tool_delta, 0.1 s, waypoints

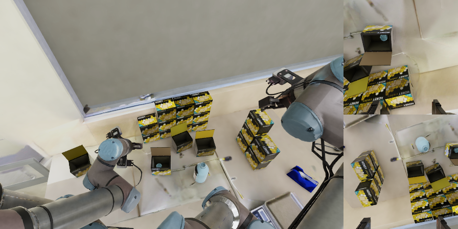R 365 481 439, 3 88 48, -100 0 6, 87. L -221 808 489, 1 82 57, -100 0 2, 71. Camera 1339, -1 76 65, 100 1 0

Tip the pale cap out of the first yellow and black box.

L548474599501503501494
